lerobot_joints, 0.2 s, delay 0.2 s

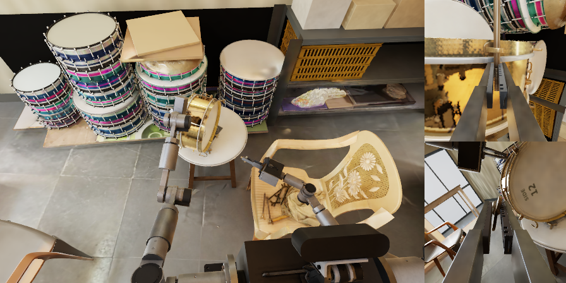R joints 122 -93 -111 -57 103 38 -62, 533 30 365, 55 84 1, 71 -46 -53, 9. L joints -149 -96 100 -50 -7 60 -84, 796 300 422, 74 -18 -65, 61 -23 76, 5. Camera -46 230 1328, 58 -4 -81, -7 -100 1
{"right_j1.pos": 122.0, "right_j2.pos": -92.5, "right_j3.pos": -111.1, "right_j4.pos": -57.2, "right_j5.pos": 102.6, "right_j6.pos": 38.0, "right_j7.pos": -62.3, "right_grip.pos": 9, "left_j1.pos": -149.1, "left_j2.pos": -96.4, "left_j3.pos": 99.8, "left_j4.pos": -50.1, "left_j5.pos": -7.2, "left_j6.pos": 59.9, "left_j7.pos": -83.9, "left_grip.pos": 6}

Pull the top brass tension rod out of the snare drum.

{"right_j1.pos": 122.2, "right_j2.pos": -92.4, "right_j3.pos": -110.8, "right_j4.pos": -56.6, "right_j5.pos": 103.0, "right_j6.pos": 38.3, "right_j7.pos": -62.6, "right_grip.pos": 0, "left_j1.pos": -151.0, "left_j2.pos": -96.4, "left_j3.pos": 99.9, "left_j4.pos": -47.1, "left_j5.pos": -7.6, "left_j6.pos": 58.8, "left_j7.pos": -83.9, "left_grip.pos": 28}
